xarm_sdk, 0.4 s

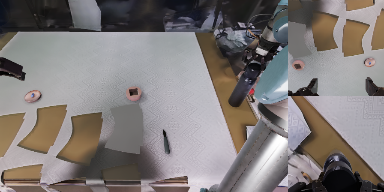R 630 -502 221, 0 0 -100, 70 72 0, 57. L 369 390 423, 48 -1 -88, 2 100 0, 88. Camera 3 -4 760, 66 1 -75, 1 -100 0
right.set_servo_cartesian([630.4, -501.8, 221.4, 180.0, 0.1, 135.8])
right.set_gripper_position(551)
left.set_servo_cartesian([368.8, 389.9, 423.2, -179.7, 28.9, 179.3])
left.set_gripper_position(850)

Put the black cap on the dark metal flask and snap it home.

right.set_servo_cartesian([628.3, -501.0, 221.3, 180.1, 0.0, 135.8])
right.set_gripper_position(847)
